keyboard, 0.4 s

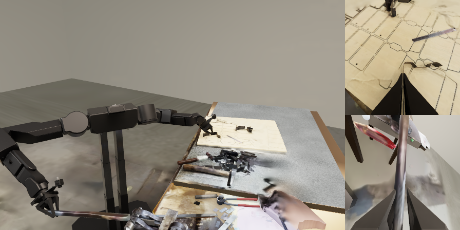R -485 752 867, 64 56 -53, -26 -49 -83, 21. L 282 760 1708, 64 75 19, 27 2 -96, 2. Base. Camera 799, 0 34 94, 100 0 0

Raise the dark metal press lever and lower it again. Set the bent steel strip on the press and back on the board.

R> f1 w1 x21 L> d2 f2 s1 k1 x2
